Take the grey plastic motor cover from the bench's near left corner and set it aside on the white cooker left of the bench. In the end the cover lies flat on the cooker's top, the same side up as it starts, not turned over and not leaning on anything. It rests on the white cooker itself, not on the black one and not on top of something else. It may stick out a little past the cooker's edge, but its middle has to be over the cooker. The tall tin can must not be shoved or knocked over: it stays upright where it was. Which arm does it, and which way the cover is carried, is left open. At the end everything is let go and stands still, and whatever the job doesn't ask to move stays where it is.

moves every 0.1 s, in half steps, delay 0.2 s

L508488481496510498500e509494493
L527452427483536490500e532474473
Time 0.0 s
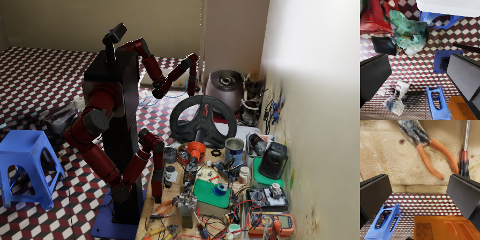C534 R480790521500600500493500400077e439770508 L519789734498600500489500401078e477765740

L545400363472568479500e557448446
L543350317467596469500e575418425
L519312297468614459500e578392412
L483292303475624450500e570374407
L448298328485622447500e554366411
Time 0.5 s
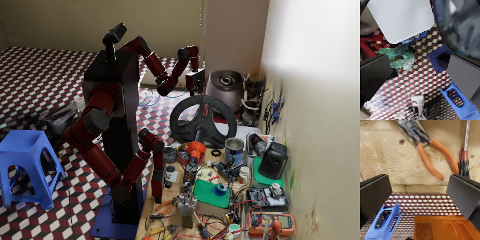C534 R480790521500600500493500400077e439770508 L527760697509596474426489434078e489750727

L425326364495608450500e533374423
L427370406500584458500e516396440
L449424447501550472500e507436463
L480470480501518490500e501474486
L496494496
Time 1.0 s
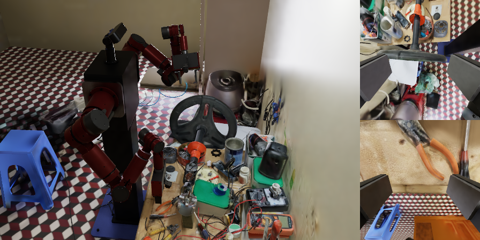C534 R480790521500600500493500400077e439770508 L512723667514590458403520511078e498725711

hold
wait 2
L499508490e498506498
L499534468499500508500e491526495
L496568438498498518500e483550488
L490600415498496524500e472570483
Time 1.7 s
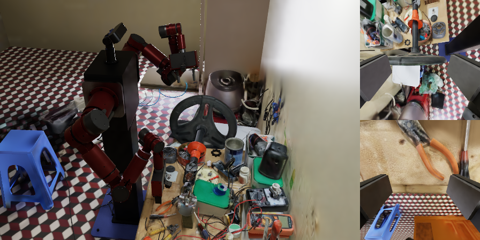C534 R480790521500600500493500400077e439770508 L510723662513589457403521515078e496726708

L480626395498494524500e460584478
L469648386498494522500e447592475
L455660384498498518500e435594474
L439660387499500514500e427588475
L428650396499502510500e423578475
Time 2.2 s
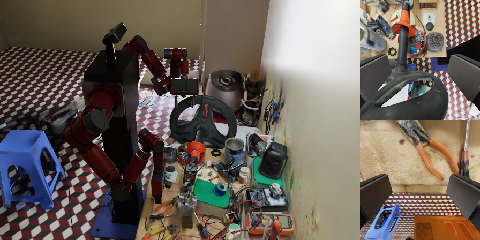C534 R480790521500600500493500400077e439770508 L505756634498589454401503510078e486745703

L421630407496504504500e424566479
L422604423494506503500e432554484
L436576444496506500500e447538487
L461542468e467520491
L483516488e488508497
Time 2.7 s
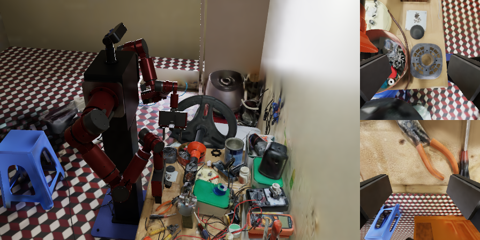C534 R480790521500600500493500400077e439770508 L489785612494587451401500512078e471760698

L496502496
hold
hold
hold
L498512500498500500475
L498524498498500500475
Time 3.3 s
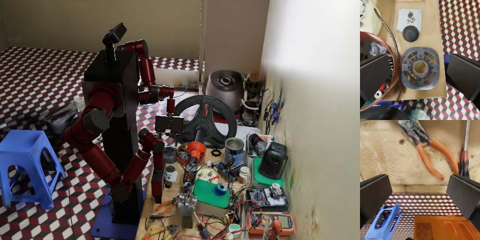C534 R480790521500600500493500400077e439770508 L486789610494587451401500513078e467762697

L498532500500500500490
L498526500
L500524500500500500494e478512496
L500524500500500500494e473512492
L496516498
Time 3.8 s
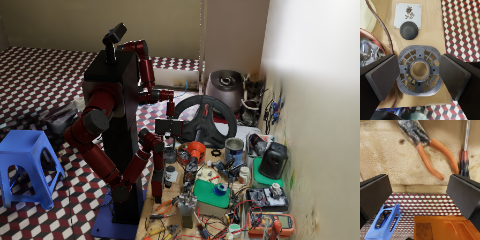C534 R480790521500600500493500400077e439770508 L486794609494586450401500513053e465764699

L498510500
L500508502
L500506502500502500460
L500504500500500500460e491502495
L500502500500500500466e491502493
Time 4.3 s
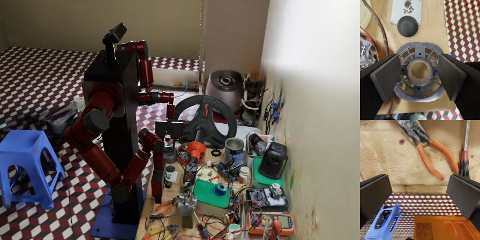C534 R480790521500600500493500400077e439770508 L485798609494586450401500513042e462766698

L498500500500500500466
L500500500500500500466
L492492503
L484482503
L482478502
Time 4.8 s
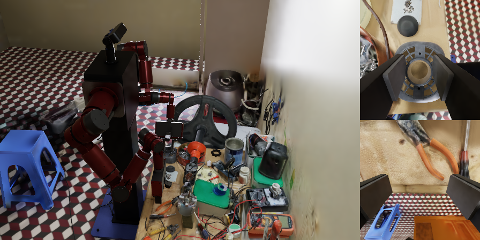C534 R480790521500600500493500400077e439770508 L485797609494586450401500513035e461767698

L482478502
L482478502
L482478502e485500487
L488486501e487500489
L494496499
